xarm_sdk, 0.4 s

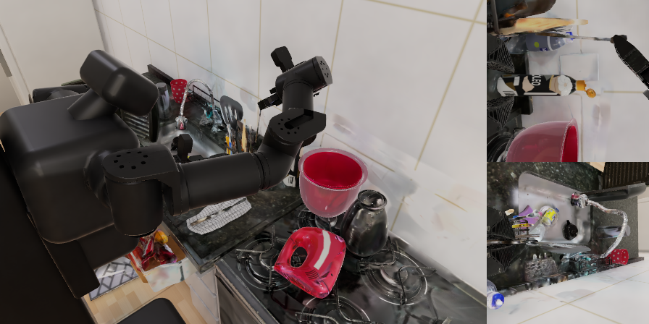R 584 109 323, 0 76 -65, 100 -1 -1, 2. L 430 57 184, 97 -19 -16, -19 -98 0, 30. Camera -117 -669 890, 49 62 -61, 78 -63 -1
right.set_servo_cartesian([583.8, 109.0, 322.9, -179.0, -49.7, 88.5])
right.set_gripper_position(16)
left.set_servo_cartesian([429.6, 56.5, 184.1, 179.7, -80.8, -10.7])
left.set_gripper_position(272)

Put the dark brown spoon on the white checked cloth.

right.set_servo_cartesian([585.5, 81.5, 321.9, -174.2, -49.4, 84.4])
right.set_gripper_position(0)
left.set_servo_cartesian([429.8, 56.7, 184.1, 179.6, -80.9, -10.5])
left.set_gripper_position(283)
